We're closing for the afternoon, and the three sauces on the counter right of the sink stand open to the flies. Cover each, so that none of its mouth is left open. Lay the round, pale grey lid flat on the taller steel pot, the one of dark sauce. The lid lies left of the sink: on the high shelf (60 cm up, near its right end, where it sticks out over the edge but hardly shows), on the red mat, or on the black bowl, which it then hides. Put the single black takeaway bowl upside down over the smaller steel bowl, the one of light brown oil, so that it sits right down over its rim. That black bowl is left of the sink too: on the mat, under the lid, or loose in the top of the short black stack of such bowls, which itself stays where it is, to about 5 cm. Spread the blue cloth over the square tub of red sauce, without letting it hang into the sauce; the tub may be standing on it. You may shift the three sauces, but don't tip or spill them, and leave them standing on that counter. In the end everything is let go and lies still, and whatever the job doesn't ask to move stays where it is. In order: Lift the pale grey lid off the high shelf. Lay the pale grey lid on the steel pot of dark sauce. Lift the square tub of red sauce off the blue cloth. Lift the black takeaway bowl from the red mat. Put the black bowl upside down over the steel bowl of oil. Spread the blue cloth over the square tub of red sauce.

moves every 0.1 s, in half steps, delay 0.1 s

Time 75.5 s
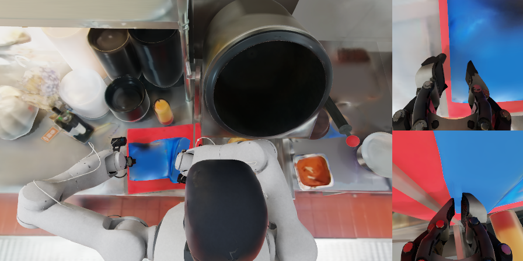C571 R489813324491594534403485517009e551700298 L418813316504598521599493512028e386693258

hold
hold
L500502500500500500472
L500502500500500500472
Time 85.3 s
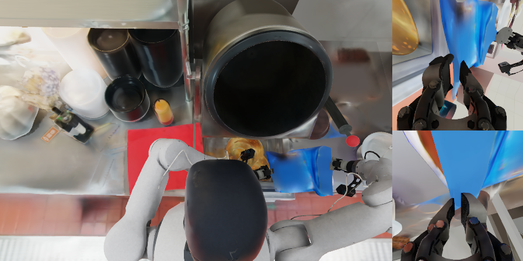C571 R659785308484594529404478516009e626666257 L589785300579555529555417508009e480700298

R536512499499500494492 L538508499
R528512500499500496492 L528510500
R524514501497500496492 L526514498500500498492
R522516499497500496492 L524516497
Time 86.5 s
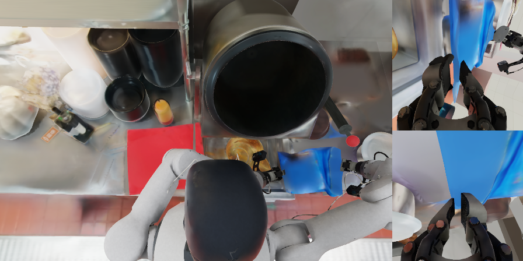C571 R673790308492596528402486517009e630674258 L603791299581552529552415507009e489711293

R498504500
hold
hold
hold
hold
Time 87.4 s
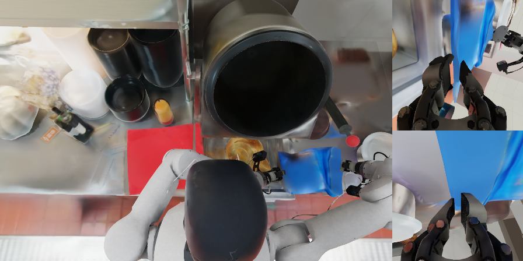C571 R673791308492596528402487517009e631675259 L603791299581552528552415507009e489711293

hold
L500500500500500500528
L500500500500500500528
L500500500500500500522
L500500500500500500505
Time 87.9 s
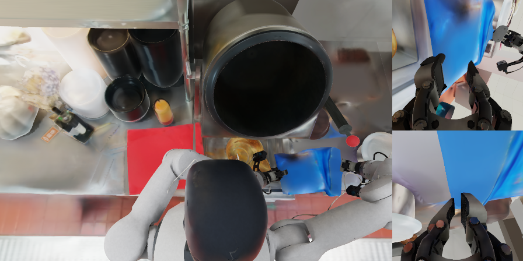C571 R673791308492596528402487517009e631675259 L603791299581552528552415507033e489711293

hold
hold
hold
L490492497
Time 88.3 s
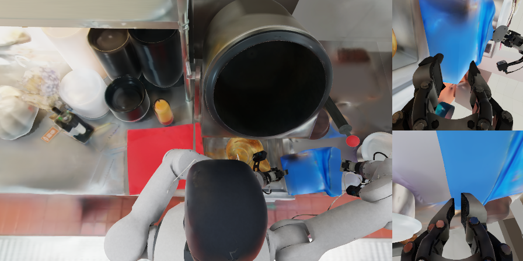C571 R673791308492596528402487517009e631675259 L603791299581552528552415507035e489711293

L481484495
R508502503 L464466491
R517502504 L452454489e471440520
R514502502 L460464491e480448513
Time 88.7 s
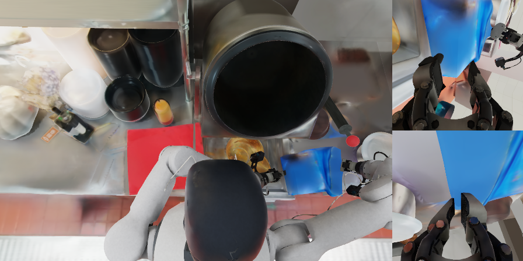C571 R674791308492596528402487517009e631675259 L598786297581552528552415508035e486707295

R521508503 L459464496
R529512504 L451458495
R535512503 L451452497
R529514502 L457460496
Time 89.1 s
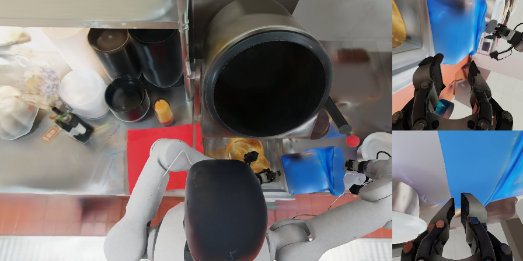C571 R678793309492596528402487516009e633679259 L589778296581552528552415507035e480698298

R523516503 L465468499
R516516502e516528488 L472474500
R514512502e516524486 L478478501
R510510503 L482482501
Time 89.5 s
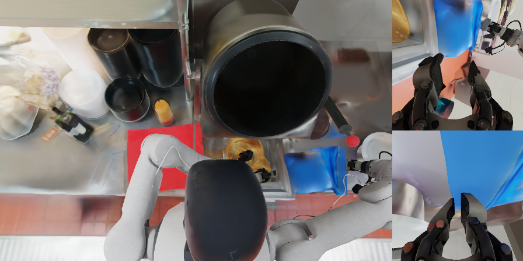C571 R682795309492596527402487516009e635685258 L583772295581552528552415507035e474692300

R510506503 L486486502
R508506499 L488490502
R506506499 L488490502
R504508499 L488490500
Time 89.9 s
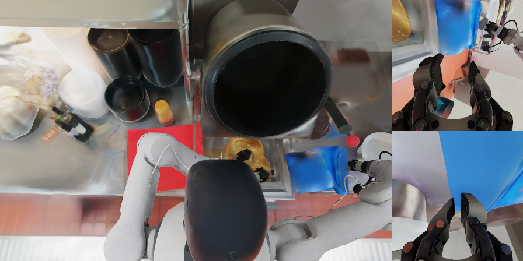C571 R684797310492596528402487517009e637687257 L580770295581552528552415507035e471689300

R504508499 L488490502
R506506499 L488490502
R504504499500500500524e507510489 L492494501
R502502500500500500524e507506489 L496498501
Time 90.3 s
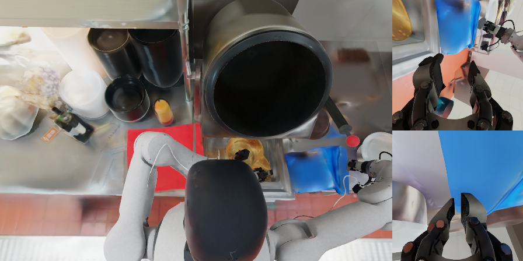C571 R684798310492596527402487516011e637689257 L579768295581552528552415507035e469688300

R500498502502500502520
R500498502502500502505
hold
hold
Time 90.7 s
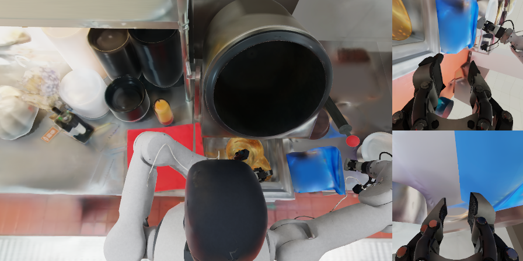C571 R684798310492596528402487516032e638689256 L578768295581552528552415507035e469688300

hold
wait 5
R502484500
R504468499
R510438497504500497500
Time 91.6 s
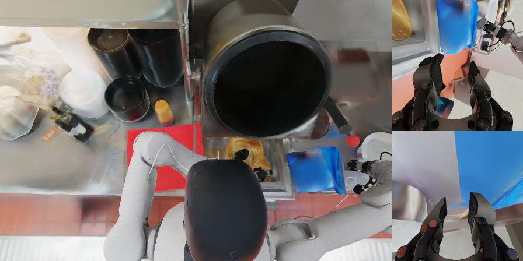C571 R685797309491596528402486517032e638688255 L578768295581552528552415507035e469687300

R511418494508500499500
R514410482520500499500
R516416469528500498500
R513440464524502499500e501460433
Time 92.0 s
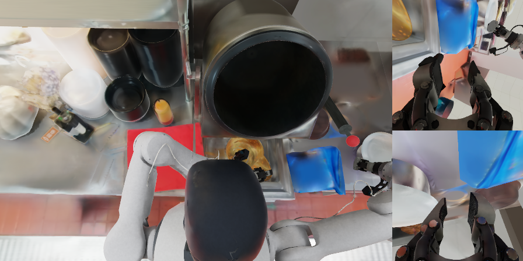C571 R687782307491592537402485514032e636679249 L578768295581552528552415507035e469687300

R509456475518502499500e502476441
R501476492512502500500
R499492496
hold
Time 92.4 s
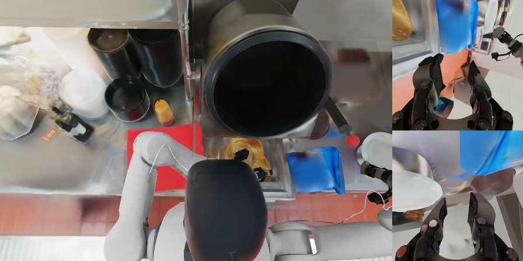C571 R688774303492588547402484513032e636674240 L578768295581552528552415507035e469687300

hold
hold
hold
hold
